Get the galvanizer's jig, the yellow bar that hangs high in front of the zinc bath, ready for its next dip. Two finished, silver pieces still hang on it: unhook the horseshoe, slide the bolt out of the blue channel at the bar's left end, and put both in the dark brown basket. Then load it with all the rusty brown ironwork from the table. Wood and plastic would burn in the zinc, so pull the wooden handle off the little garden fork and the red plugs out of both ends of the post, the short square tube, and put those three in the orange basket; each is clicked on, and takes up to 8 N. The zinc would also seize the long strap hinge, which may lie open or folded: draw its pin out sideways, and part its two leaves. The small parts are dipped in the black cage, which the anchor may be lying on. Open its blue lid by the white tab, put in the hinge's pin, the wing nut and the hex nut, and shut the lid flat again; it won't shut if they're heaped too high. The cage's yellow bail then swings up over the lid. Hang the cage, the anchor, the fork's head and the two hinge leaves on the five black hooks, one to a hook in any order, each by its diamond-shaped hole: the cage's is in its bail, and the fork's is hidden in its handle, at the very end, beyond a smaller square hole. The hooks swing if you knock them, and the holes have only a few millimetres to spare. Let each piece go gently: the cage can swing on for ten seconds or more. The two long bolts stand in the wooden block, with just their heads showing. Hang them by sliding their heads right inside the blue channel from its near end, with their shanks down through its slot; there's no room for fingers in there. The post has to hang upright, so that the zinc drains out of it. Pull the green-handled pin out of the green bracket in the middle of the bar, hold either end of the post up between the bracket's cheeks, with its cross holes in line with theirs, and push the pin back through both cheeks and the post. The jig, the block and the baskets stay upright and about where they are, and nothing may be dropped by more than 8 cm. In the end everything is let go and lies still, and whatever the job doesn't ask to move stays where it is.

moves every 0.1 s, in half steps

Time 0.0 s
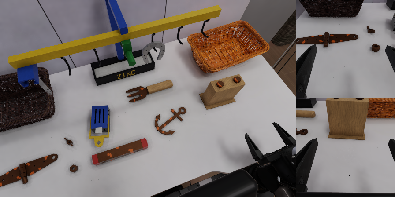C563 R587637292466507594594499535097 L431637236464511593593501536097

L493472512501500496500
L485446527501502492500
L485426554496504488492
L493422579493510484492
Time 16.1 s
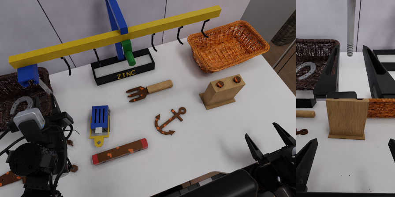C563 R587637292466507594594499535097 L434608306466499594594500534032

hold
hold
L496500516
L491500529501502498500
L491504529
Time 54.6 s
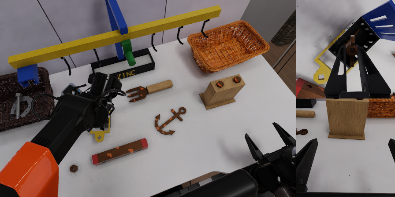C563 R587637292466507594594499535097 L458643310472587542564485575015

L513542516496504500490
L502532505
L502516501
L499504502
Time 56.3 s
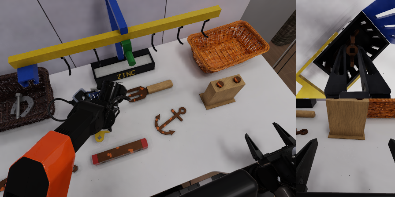C563 R587637292466507594594499535097 L459657313472587542565485574016

L498506499497500501507
L500502500500500500505
hold
hold
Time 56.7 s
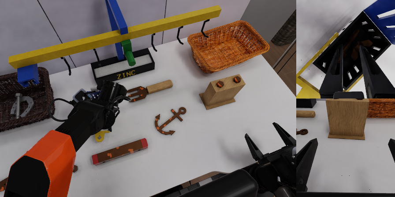C563 R587637292466507594594499535097 L459657313472587542565485574023

hold
hold
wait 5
L501476496
L502452494
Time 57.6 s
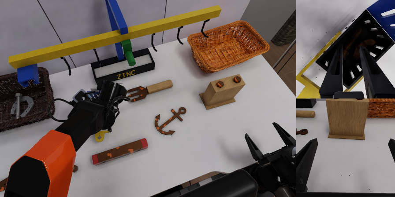C563 R587637292466507594594499535097 L459657312472587540565487575023

L501450487499506502500
L496456481499512502500
L483464455492526503506
L474462434488536504506
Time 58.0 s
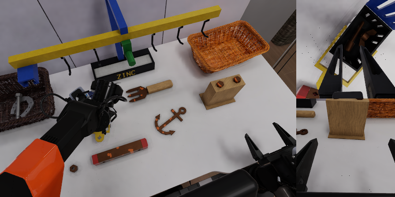C563 R587637292466507594594499535097 L458651306475589538576493565025

L459462411481538499509
L454462398478538496506
L448472390472534494508
L448480390469530492505
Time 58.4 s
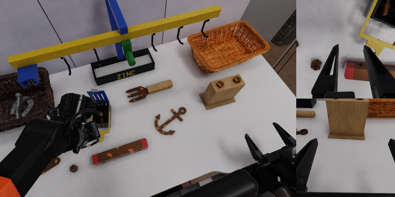C563 R587637292466507594594499535097 L450647287487596525592501540035

L449488394465526491507
L451496395465524491505
L459504418471518493505
L467508436477512493500
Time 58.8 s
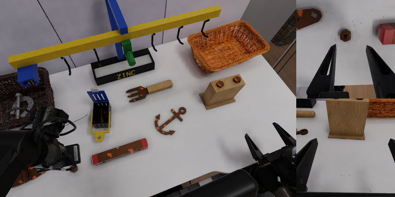C563 R587637292466507594594499535097 L443647270495600506597504524041

L482518469489506496500
L490528487495502496500
L497534501
L499536504500500496500
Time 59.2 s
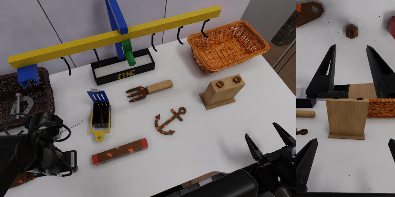C563 R587637292466507594594499535097 L440652266499600501598501520042

L499524504
L497512501
hold
hold
